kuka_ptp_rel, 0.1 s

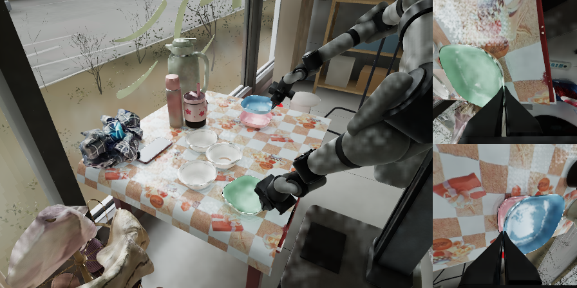R joints -45 65 -68 -113 -12 34 -38, 443 -232 106, 33 3 -94, 94 7 33, 1. L joints -46 81 -92 -118 -26 17 -17, 278 273 48, 32 -11 -94, -88 33 -34, 1. Camera 130 821 673, 40 -71 -58, -87 -49 0

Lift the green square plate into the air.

R: PTP_REL {A1 0.16, A2 -0.18, A3 0.12, A4 0.29, A5 -0.04, A6 0.01, A7 0.09}
R: GRIP(0.0)
L: PTP_REL {A1 -0.47, A2 0.39, A3 -0.13, A4 -0.56, A5 0.08, A6 0.00, A7 -0.39}
L: GRIP(0.0)
